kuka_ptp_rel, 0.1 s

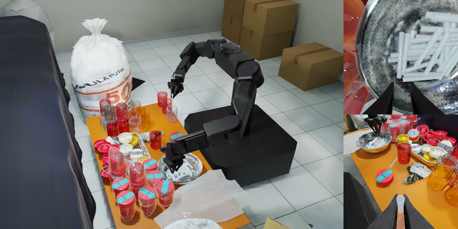R joints -2 65 35 -125 -51 6 17, 307 -177 200, 54 72 -44, 79 -61 -3, 8. L joints 63 -44 -80 58 54 -52 -60, 489 342 78, 0 0 -100, -94 -34 0, 24. Camera 920 1478 1268, -28 -77 -56, -94 35 0

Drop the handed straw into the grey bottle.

R: PTP_REL {A1 0.57, A2 0.53, A3 -0.16, A4 0.12, A5 -0.03, A6 0.10, A7 -0.75}
R: GRIP(7.7)
L: PTP_REL {A1 -0.04, A2 0.31, A3 -0.11, A4 -0.66, A5 -0.51, A6 -0.14, A7 0.64}
L: GRIP(24.7)
